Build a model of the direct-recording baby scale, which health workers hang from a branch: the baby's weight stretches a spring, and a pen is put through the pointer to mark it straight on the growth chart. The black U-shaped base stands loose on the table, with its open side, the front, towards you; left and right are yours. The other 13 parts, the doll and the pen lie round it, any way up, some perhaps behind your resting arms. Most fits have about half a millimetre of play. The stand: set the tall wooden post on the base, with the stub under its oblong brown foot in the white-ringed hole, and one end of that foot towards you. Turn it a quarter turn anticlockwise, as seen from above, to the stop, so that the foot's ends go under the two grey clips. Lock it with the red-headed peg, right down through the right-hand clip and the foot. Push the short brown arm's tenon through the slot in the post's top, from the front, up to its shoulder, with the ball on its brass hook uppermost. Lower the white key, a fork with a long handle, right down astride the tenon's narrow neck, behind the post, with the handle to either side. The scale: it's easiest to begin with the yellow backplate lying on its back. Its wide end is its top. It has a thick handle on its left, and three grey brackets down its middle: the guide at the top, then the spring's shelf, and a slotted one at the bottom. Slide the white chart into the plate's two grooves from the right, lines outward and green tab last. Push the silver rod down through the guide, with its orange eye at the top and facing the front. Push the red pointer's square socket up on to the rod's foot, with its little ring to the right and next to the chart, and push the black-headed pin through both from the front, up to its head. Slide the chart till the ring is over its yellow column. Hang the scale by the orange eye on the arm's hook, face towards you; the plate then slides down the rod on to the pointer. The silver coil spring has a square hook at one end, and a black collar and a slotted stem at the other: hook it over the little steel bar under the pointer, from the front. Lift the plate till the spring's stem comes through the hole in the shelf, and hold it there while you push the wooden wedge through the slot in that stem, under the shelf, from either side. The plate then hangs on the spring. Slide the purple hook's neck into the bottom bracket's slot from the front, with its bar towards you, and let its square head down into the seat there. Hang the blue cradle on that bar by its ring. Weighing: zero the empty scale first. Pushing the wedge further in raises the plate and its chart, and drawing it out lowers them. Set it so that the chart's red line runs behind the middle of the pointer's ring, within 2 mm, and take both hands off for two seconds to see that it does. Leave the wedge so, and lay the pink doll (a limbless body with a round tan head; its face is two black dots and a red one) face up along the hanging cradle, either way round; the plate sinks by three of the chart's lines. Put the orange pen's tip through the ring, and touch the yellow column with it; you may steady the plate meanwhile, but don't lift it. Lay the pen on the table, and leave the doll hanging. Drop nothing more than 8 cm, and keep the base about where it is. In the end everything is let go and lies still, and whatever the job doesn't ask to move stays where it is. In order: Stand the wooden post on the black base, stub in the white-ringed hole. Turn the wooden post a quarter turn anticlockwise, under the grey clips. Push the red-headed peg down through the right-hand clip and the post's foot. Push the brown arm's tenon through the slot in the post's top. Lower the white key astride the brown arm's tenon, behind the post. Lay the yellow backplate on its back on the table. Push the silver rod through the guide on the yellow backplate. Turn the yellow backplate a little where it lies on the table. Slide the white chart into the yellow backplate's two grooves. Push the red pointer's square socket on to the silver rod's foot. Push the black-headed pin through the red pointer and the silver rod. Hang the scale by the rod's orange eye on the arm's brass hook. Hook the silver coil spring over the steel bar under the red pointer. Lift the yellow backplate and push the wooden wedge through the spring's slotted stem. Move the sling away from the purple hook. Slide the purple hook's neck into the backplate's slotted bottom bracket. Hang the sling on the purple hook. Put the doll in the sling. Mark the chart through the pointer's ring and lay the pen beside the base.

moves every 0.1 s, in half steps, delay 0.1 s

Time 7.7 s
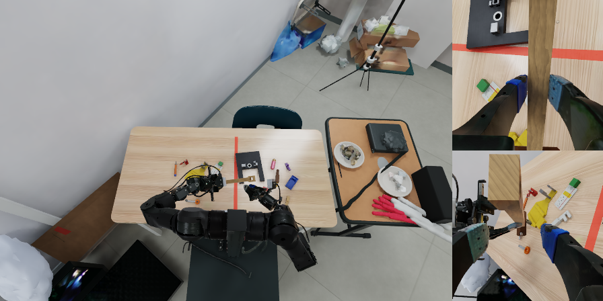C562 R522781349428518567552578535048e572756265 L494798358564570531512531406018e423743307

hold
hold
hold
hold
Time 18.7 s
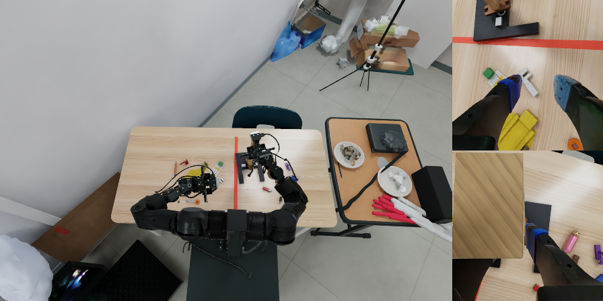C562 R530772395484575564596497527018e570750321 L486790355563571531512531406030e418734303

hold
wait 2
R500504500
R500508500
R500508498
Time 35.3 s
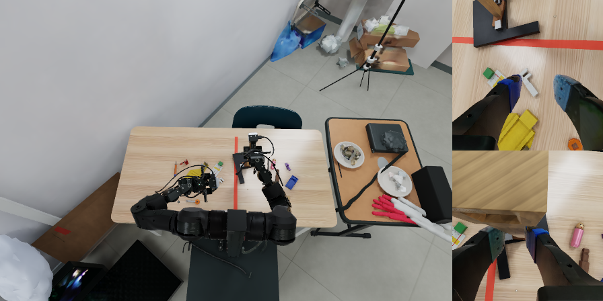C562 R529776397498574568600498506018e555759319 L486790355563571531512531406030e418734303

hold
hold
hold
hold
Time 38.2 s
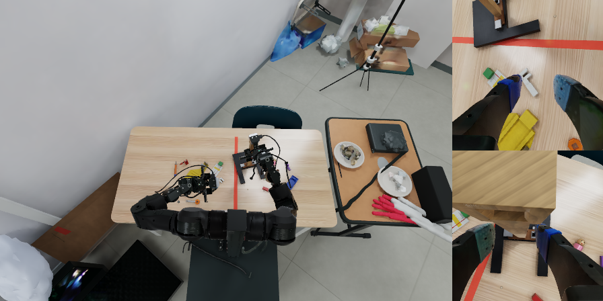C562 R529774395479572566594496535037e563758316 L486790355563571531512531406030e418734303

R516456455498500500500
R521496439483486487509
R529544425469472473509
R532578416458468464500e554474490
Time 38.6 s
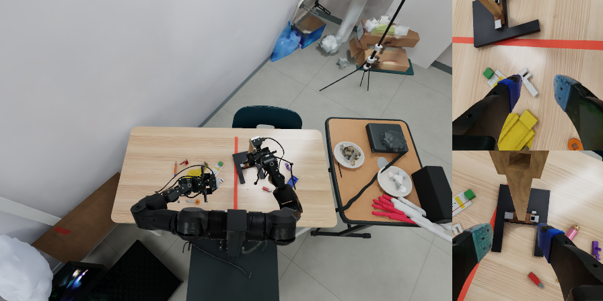C562 R533774383480581555590493543045e568757314 L486790355563571531512531406030e418734303

R528582419458466464500e550470496
R535586426458462460500
R539592430454462460500
R540596452452462458500
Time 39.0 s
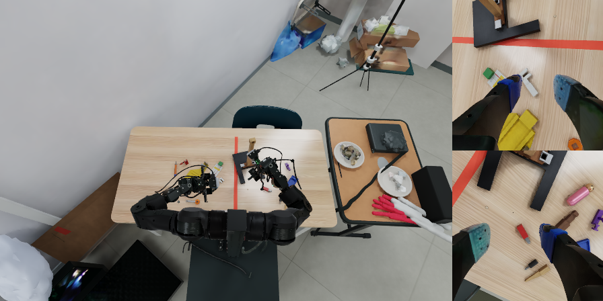C562 R538792367493597523572489569046e573752315 L486790355563571531512531406030e418734303

R547596472452460454500
R541584484456466460500
R535574486460470466500
R530558493469478471500
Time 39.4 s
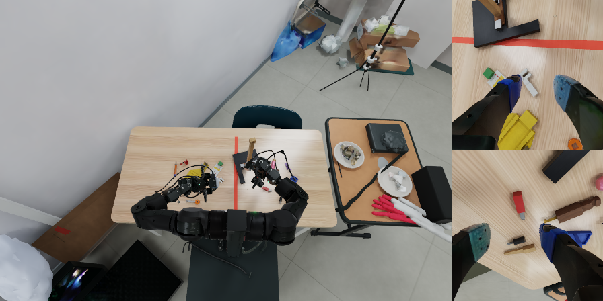C562 R546809363518598494549496587046e569749323 L486790355563571531512531406030e418734303

R524546493475482477500e453492532
R518536497485490487500e469494521
R516530499494494490500
R510522498
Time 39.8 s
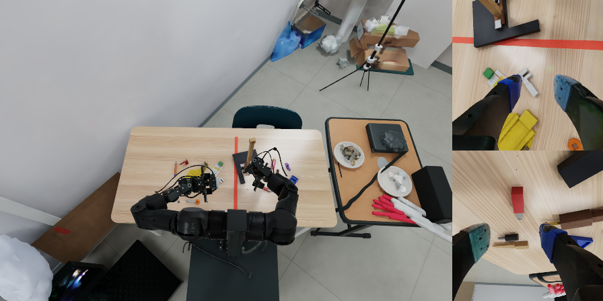C562 R549818362529594485541502591046e561749328 L486790355563571531512531406030e418734303

R504516498
R504510498
R502504496
hold
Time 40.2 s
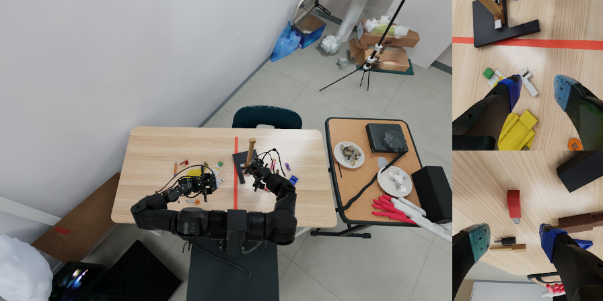C562 R550819362530594485541502591046e560749328 L486790355563571531512531406030e418734303

hold
R500514494498500500482
R500528492496498500482
R502522492496498498490
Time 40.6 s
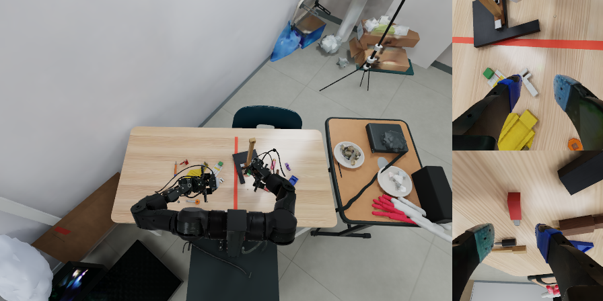C562 R549822362529594484540503591030e559750328 L486790355563571531512531406030e418734303

R504518494
R504520498
R504520494
R504512494
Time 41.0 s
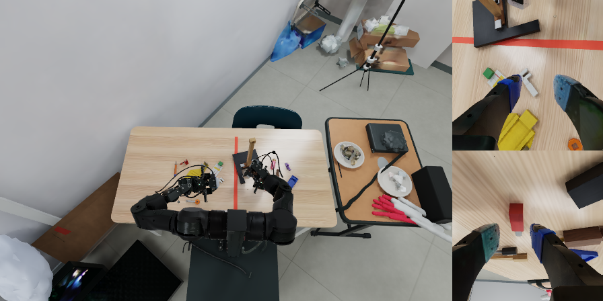C562 R549826361530594483540503591028e556751328 L486790355563571531512531406030e418734303

R502510498
R502514498
R504516498
R504516496e482510493
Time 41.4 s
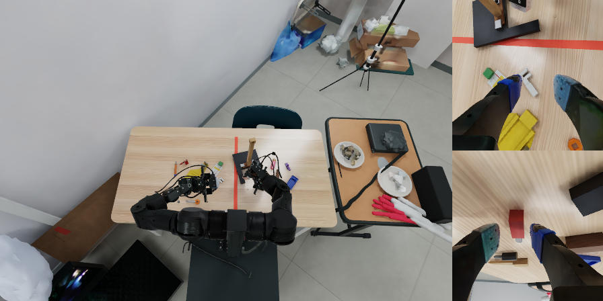C562 R550828361530594483540503591028e554751328 L486790355563571531512531406030e418734303

R504512498e484510493
R496508494496502502472
R498502498498502502472
R498500500500500502486
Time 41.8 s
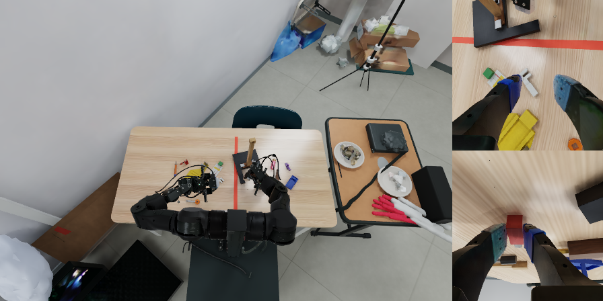C562 R550830360531593483539504592014e552753327 L486790355563571531512531406030e418734303

R498498502500500502487
R500500500500500500487
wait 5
R498490500
R498480500
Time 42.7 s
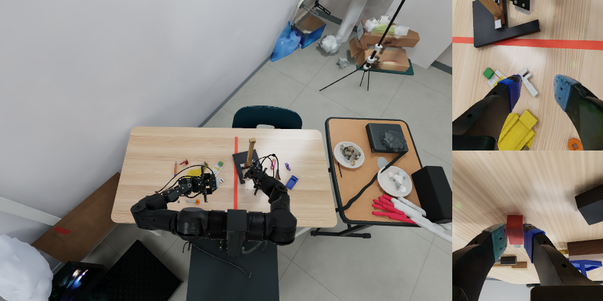C562 R550829360531593483539504592014e554752327 L486790355563571531512531406030e418734303

R498460502504502504490
R498444504506504506490
R489454515525512519490
R477470525541520532490
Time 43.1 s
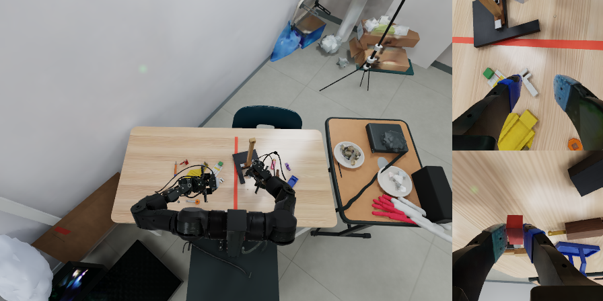C562 R549820362524596489544499590014e563752323 L486790355563571531512531406030e418734303

R477478523548524540490
R475478525550526540490e568494447
R477476525550526540490e558496445
R477476525550526540490
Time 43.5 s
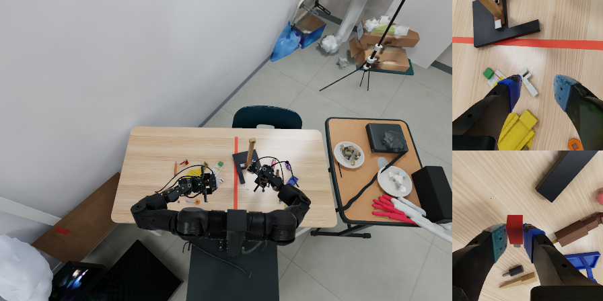C562 R544815368494596527565484574014e576752312 L486790355563571531512531406030e418734303

R480478535548526540490
R480476549548526540490
R483474565550528540490
R483476573550528538490
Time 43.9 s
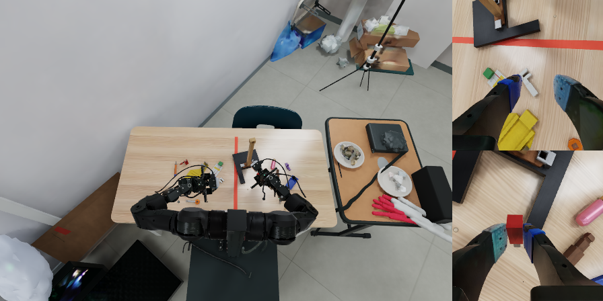C562 R540810378477578558581482556014e578754305 L486790355563571531512531406030e418734303

R487480577548530538490
R487482577546528538490
R491488564537524532490
R494492552529522527490
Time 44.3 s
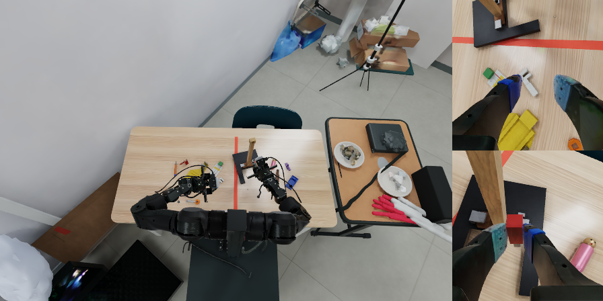C562 R537805393474546585593490534014e571760304 L486790355563571531512531406030e418734303

R496506536521514519490
R497516524513510511490
R501524512504506506490
R500526506
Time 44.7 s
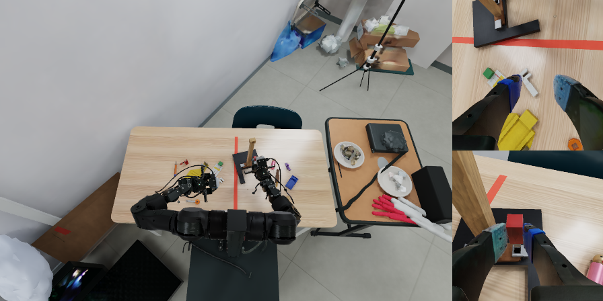C562 R536808398477535591596496526014e564762307 L486790355563571531512531406030e418734303

R502522502
R500514502
R498506502
R496500502
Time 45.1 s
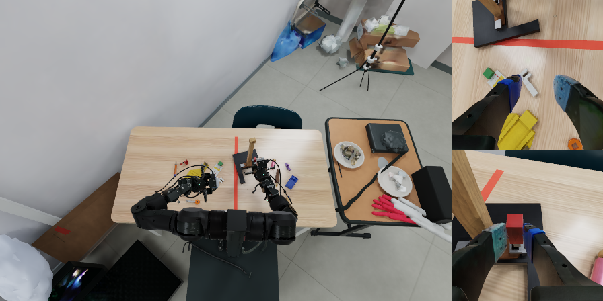C562 R537811398478535591597497525014e561763308 L486790355563571531512531406030e418734303

R496498502
R496498502
R496498502
R496498502
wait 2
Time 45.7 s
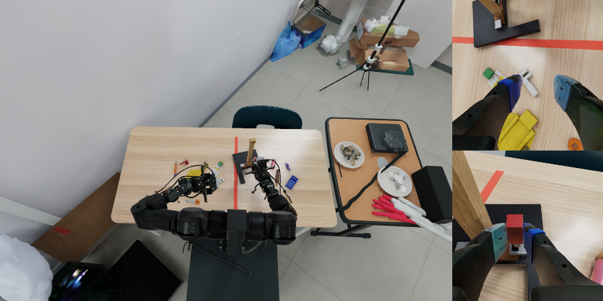C562 R537811399478534591597497525014e561763309 L486790355563571531512531406030e418734303

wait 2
R496504502
R494508502
R492512502
R492514502
R496508502
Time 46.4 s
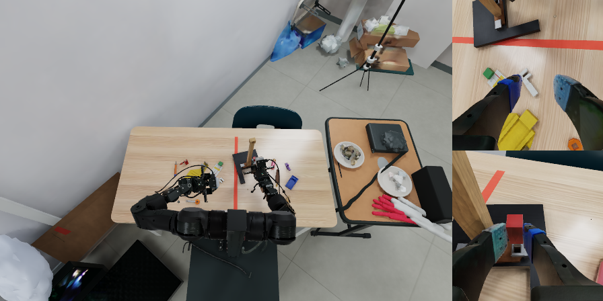C562 R536813399478534591597497525014e559763310 L486790355563571531512531406030e418734303

hold
hold
hold
R500506500502498498490
R500510498
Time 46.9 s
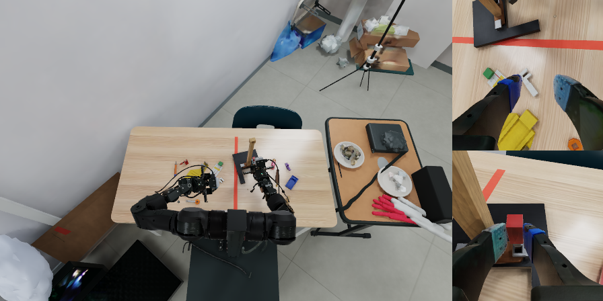C562 R536813400477534591597496525014e558763311 L486790355563571531512531406030e418734303

R498512498502498496490
R498514498
R500514496
R500514494
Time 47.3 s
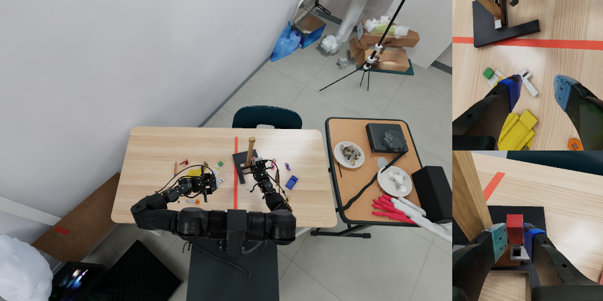C562 R536813401477531592596494526014e556762313 L486790355563571531512531406030e418734303

R500514494
R500516494
R498522492
R498524492
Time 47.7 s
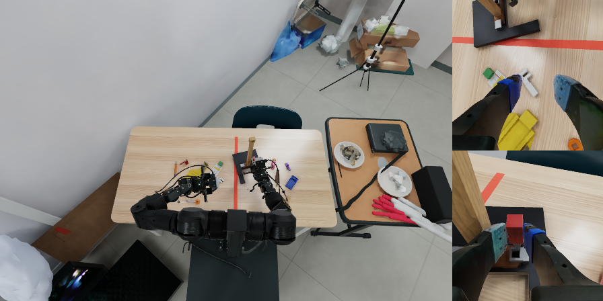C562 R536814401477530593597494525014e555762314 L486790355563571531512531406030e418734303

R500528490494500496490
R499528488494500498490
R497532488492498498490
R500500500500500500490
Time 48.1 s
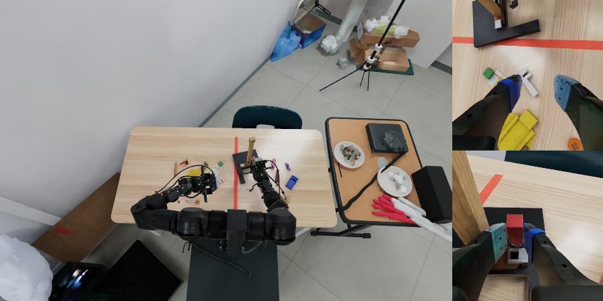C562 R536814402478527594597494525014e552761316 L486790355563571531512531406030e418734303

R500500500500500500490
R498504498
R500506498
R498504498
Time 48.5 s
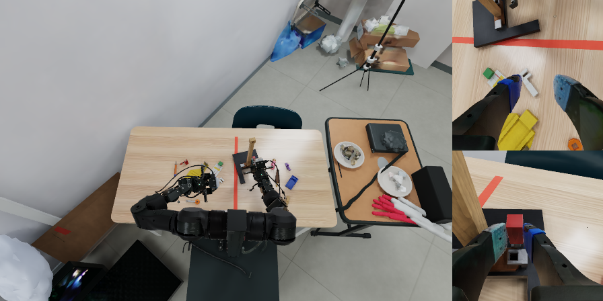C562 R536814402477527594597494525014e552761317 L486790355563571531512531406030e418734303

R498504496
R500504498
R500504496
R500502498
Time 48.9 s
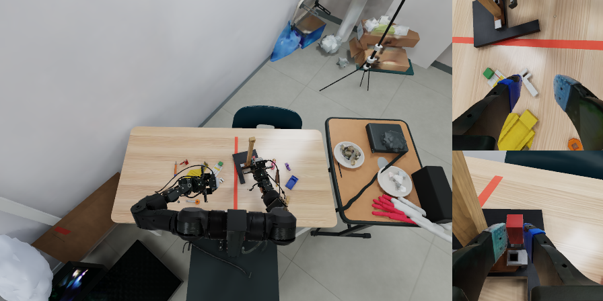C562 R536814402478527594597494525014e552761316 L486790355563571531512531406030e418734303

R500498498
R500494498
R498492498
R498490500
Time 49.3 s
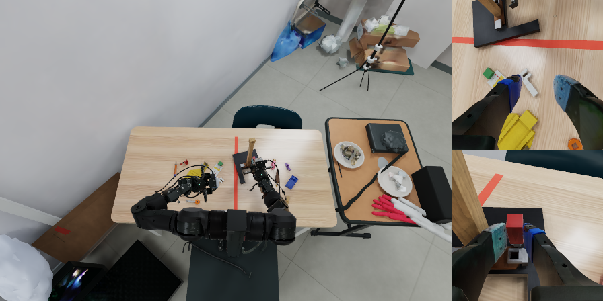C562 R536814401477529593596493526014e553762315 L486790355563571531512531406030e418734303

R500498502
R500504502
R500504502
hold
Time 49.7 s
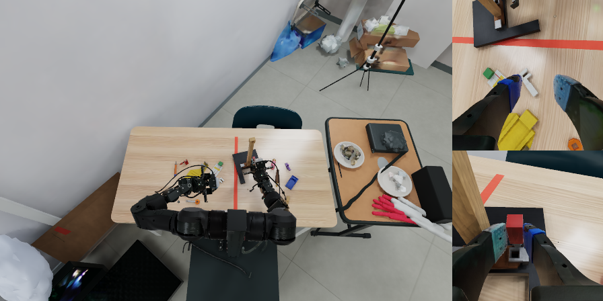C562 R536814401477528593597494525014e553762315 L486790355563571531512531406030e418734303

hold
hold
R500502498496500500490
R498504494494502500490
R498504492492502500490
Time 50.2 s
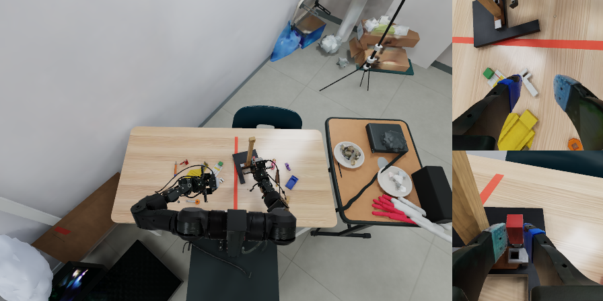C562 R536814401478530593597494525014e554762315 L486790355563571531512531406030e418734303

R495506488490500500490
R496506490494500500490
R498508490
R498508492
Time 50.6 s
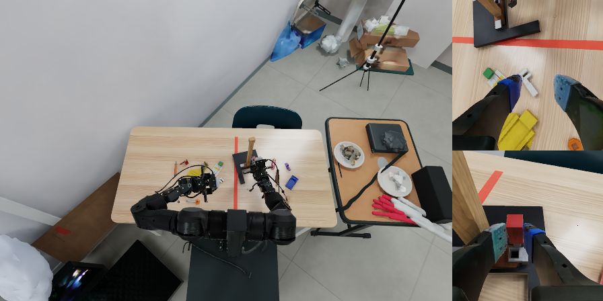C562 R536814401479532592597494524014e555762313 L486790355563571531512531406030e418734303

R498508492
R498508492
R498508492
R500508494
R498508494
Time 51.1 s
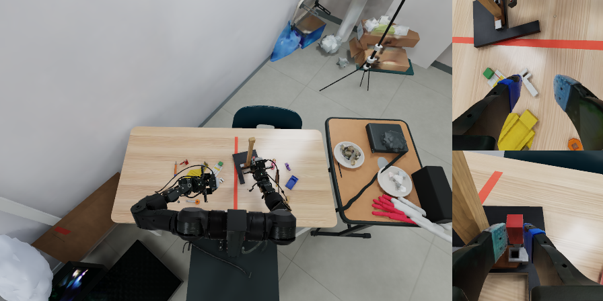C562 R536814401479532593597495524014e555762313 L486790355563571531512531406030e418734303

R498506494
R498506494
R500506496
R500506496
R500506496
R498500502 L512498501502502490500
R496494506 L522494501503506480500
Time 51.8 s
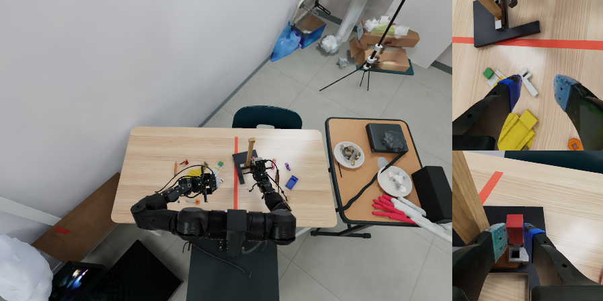C562 R536814401479532592597495524014e556762313 L487790355566569531512531406030e418734303

R498486504 L524496501503508478500
R498478502 L522498501501506482500
R500476502 L514500501499504488500
R502480504 L512500499501504488500
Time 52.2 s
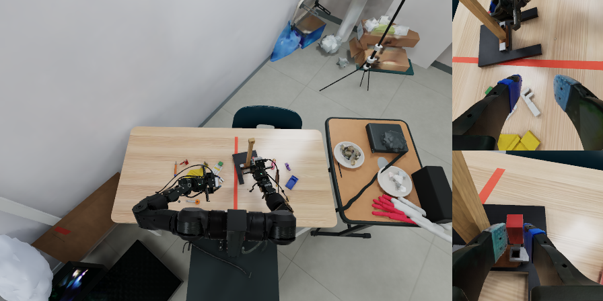C562 R535813399478536591597495525014e558763311 L492788356576558530512532406030e419736303

R504482506 L514500499501504488500
R504482508506500502490 L516500497499504488500
R506486508506502500490 L514498499501504488500
R504490508506502500490 L514500499501504488500
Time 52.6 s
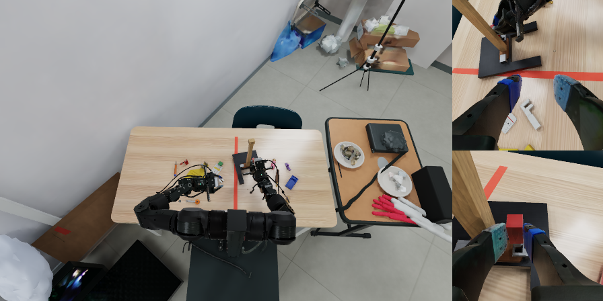C562 R535813398477535591596496526014e559763310 L495787356582551528512532406030e420738304

R506488508506502500490 L508502498500502494500
R506488510 L504502498
R506488510
R506488510
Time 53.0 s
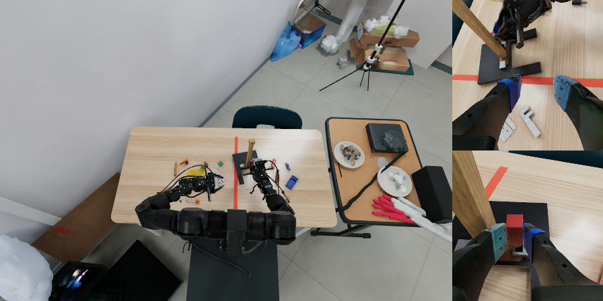C562 R535813398477535591596496526014e559763310 L495788356583549527512532406030e420739304

R507486512
R506488510
R506488510
R504490510
R502492506
R500492506
R500494504
R500496502
